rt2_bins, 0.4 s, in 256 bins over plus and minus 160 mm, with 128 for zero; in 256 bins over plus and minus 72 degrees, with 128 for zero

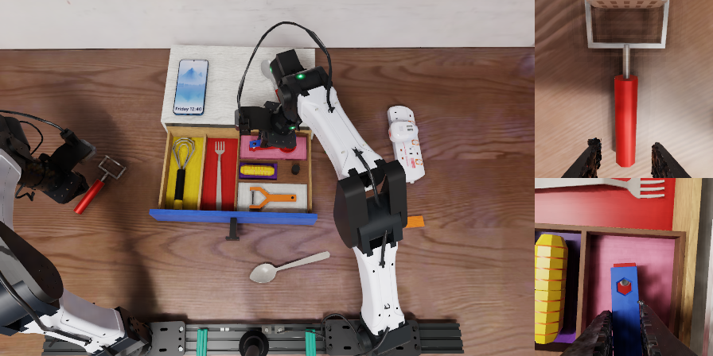R 434 -22 90, -3 42 -91, 100 6 0, 15. L 331 400 84, 15 -10 -98, -56 -83 0, 29. Camera 75 -21 866, 32 -1 -95, -1 -100 1

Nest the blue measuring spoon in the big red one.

0 126 128 127 129 129 127 255 129 128 128 128 127 128 141
